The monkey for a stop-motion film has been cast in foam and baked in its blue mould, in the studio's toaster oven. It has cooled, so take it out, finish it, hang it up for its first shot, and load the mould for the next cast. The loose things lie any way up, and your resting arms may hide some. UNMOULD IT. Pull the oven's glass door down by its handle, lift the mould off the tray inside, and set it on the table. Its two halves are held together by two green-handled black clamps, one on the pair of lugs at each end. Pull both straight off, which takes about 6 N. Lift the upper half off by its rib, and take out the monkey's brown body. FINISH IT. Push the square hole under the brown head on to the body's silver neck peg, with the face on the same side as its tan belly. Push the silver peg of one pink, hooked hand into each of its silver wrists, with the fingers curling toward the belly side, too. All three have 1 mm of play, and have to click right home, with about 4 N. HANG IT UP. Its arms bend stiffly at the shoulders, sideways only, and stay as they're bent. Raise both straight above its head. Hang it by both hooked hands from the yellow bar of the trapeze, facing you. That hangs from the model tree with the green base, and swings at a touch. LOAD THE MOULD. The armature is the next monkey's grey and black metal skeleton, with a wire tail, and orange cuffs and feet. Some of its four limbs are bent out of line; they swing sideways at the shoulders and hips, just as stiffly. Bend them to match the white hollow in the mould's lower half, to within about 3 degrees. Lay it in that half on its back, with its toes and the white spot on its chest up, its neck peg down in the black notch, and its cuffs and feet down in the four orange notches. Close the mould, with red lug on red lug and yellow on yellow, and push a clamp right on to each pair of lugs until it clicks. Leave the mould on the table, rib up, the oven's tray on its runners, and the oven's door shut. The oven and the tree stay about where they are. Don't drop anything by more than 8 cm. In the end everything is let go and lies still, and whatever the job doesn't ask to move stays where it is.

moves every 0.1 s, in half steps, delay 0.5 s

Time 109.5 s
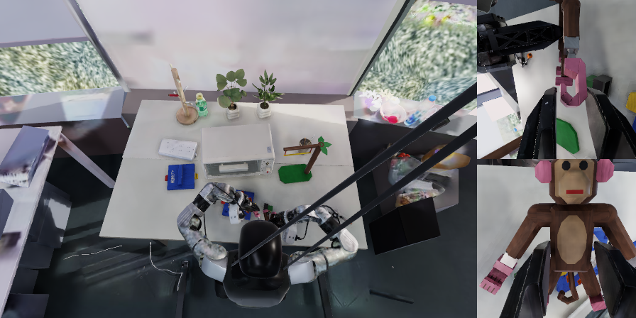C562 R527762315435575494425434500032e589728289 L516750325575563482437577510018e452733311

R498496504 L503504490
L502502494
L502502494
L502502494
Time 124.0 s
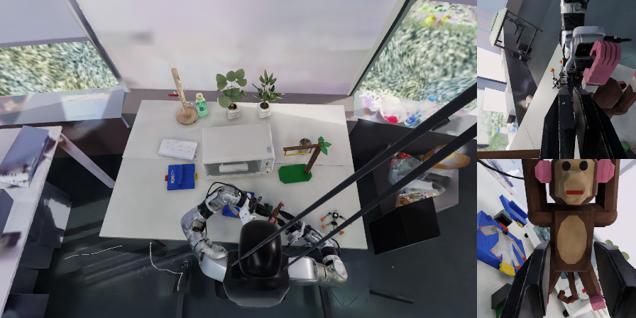C562 R534752324415473545546421540032e583749268 L527731315588536471454579459000e454738311

hold
hold
hold
R513504517490510509490 L486494505
R524506535483518517490 L475490510
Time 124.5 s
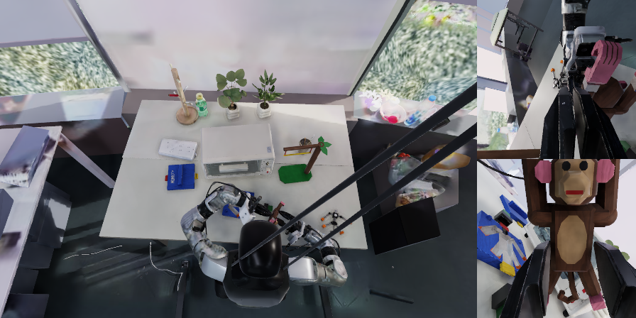C562 R534752324415473545546421540032e583749268 L527730315589536471454579459000e454738311

R535508550475524526490 L478490507
R537510552474526528490 L490494503
R537512552472526528490
R537514552472526528490
R537514552471526526490
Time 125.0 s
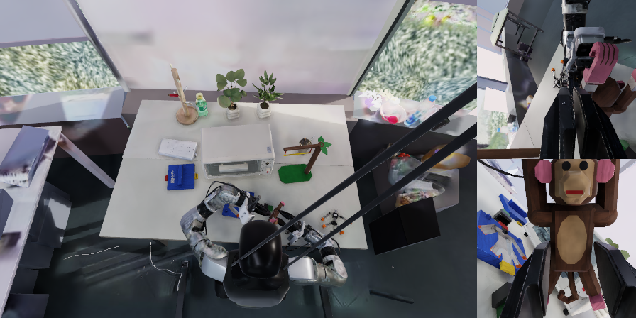C562 R535752325416473547548423541032e583749268 L526730316589536471455579458000e454737311

R537516550471526526490
R535514550473526526490 Le492488500
R535512550473524526490 Le492488500
R533512550473524526490
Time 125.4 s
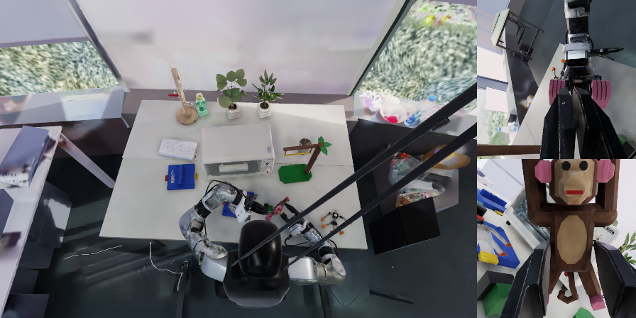C562 R541754334429469563566438543032e582750270 L524729316589535471455579458000e453737310

R533514550473524526490
R533512550473524526490
R535512548473524526490
R531512544475522524490
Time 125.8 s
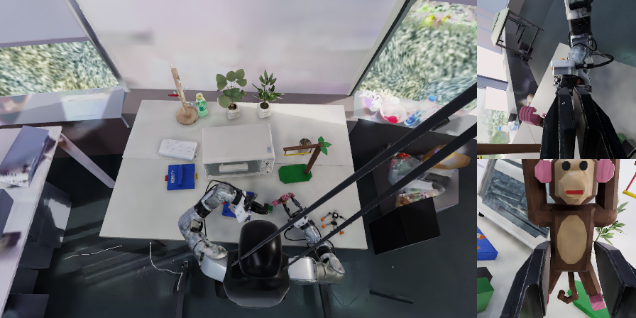C562 R548757343445471579581456540032e581751271 L523729317589536471455579459000e452736310

R526510539479518521490
R522508533483516517490
R511504519491510511490
R509500515492508506490
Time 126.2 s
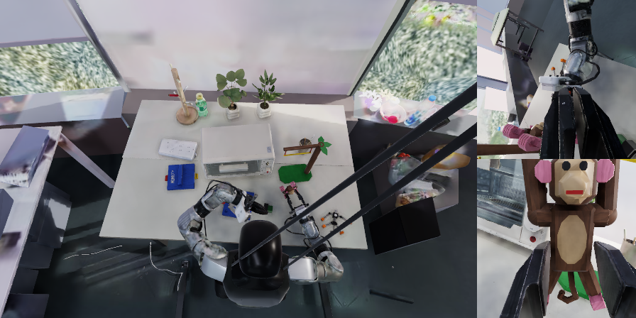C562 R553759351460476589590473533032e581751272 L524729316589536471455579458000e452736310

R509498515494506506490
R509496517494506506490
R511496517494506506490
R511498517494508506490
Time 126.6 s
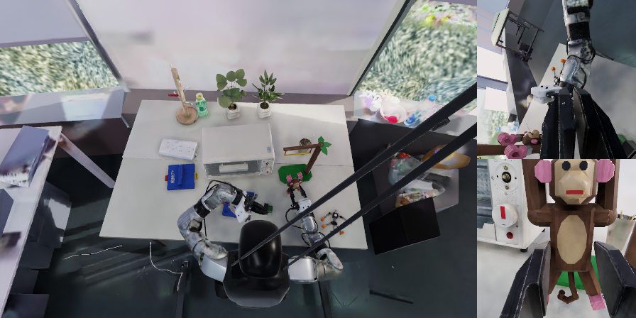C562 R559762358476485596597490523032e581751274 L524729316589535471455579458000e452735310

R509496515494508506490
R507494514496506506490
R502492508
R502490506
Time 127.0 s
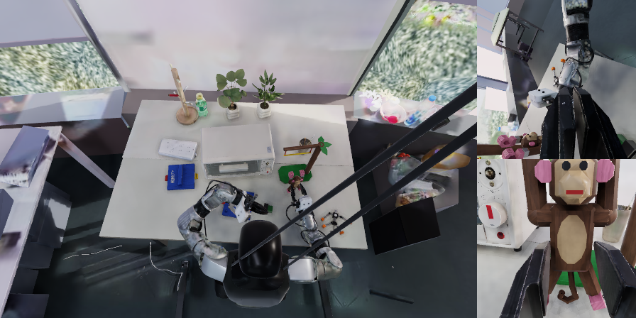C562 R561763360480489597598496519032e581751275 L524729316589536471455579458000e452735310

R500490504
R498490504
R498490502
R500490502
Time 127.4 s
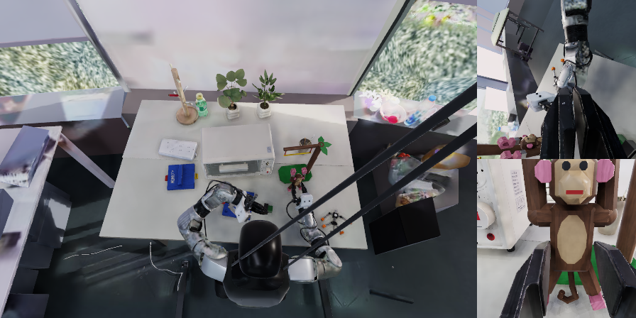C562 R562764362485493599599500515032e580751276 L524729316589536471455579458000e452735310

R500492502
R500494502
R500496500
hold
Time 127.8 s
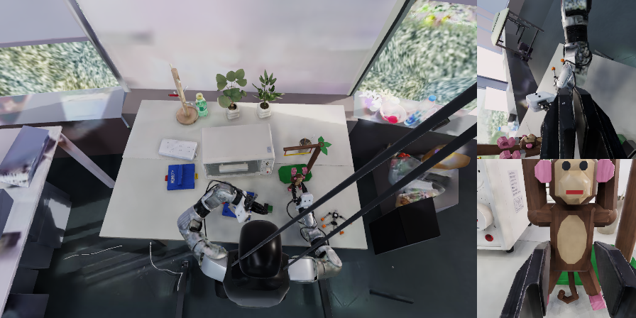C562 R562764362485493599599501515032e580751277 L524729316589536471455579458000e452735310

hold
hold
hold
R495502524
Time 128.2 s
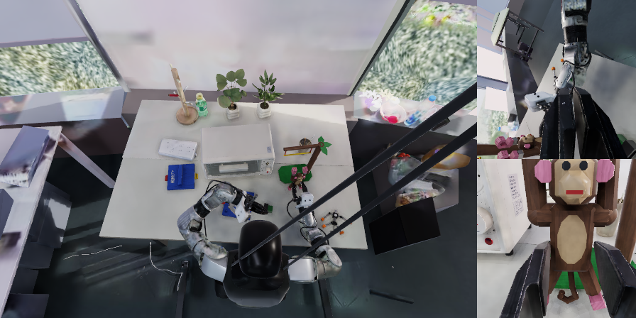C562 R562763363486492599599501514032e580751277 L524729316589536471455579458000e452735310

R489500549502500498490
R488504565
R488512563
R488516563498498496490
R487514559
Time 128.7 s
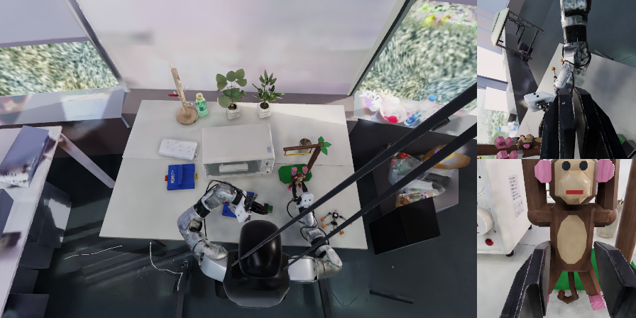C562 R562762363486492599599501515032e580751278 L524729316589536471455579458000e452735310

R494512538
R499506520
R499498512
R493492512
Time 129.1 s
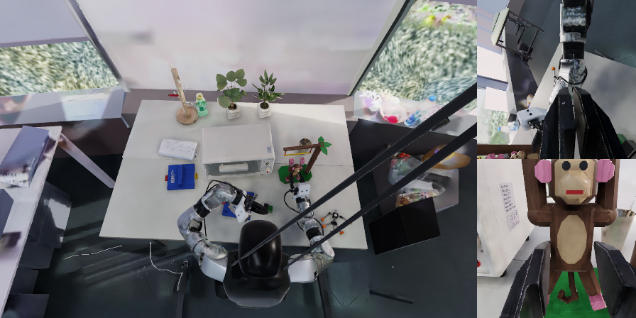C562 R560761373486490598599501514032e576752286 L524729316589536471455579458000e452735310

R493490512
R491486511
R492484508
R490474507
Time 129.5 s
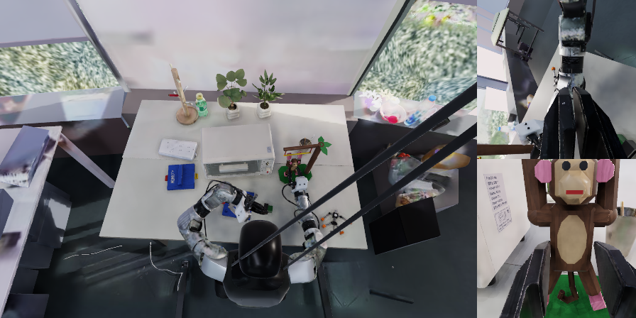C562 R560763381485491599599499515032e570752293 L524729316589536471455579458000e452735310

R492464506
R492458506
R492458506
R492470504
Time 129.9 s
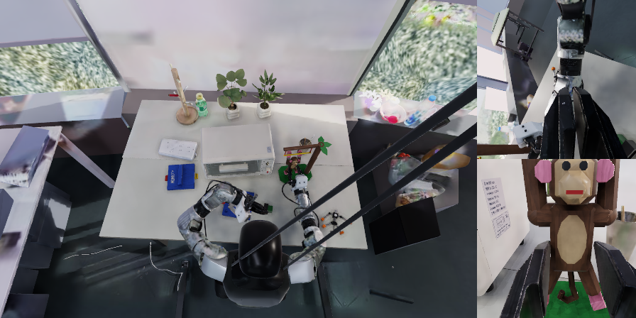C562 R559762382485491598599499515032e570751295 L524729316589536471455579458000e452735310

R492482502
R494490502
R498492504
R498494504
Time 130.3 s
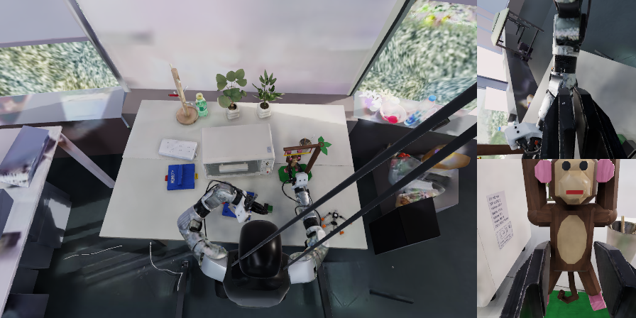C562 R559757383484492598599498515032e572750294 L524729316589536471455579458000e452735310

R498494504
R498496502
hold
hold
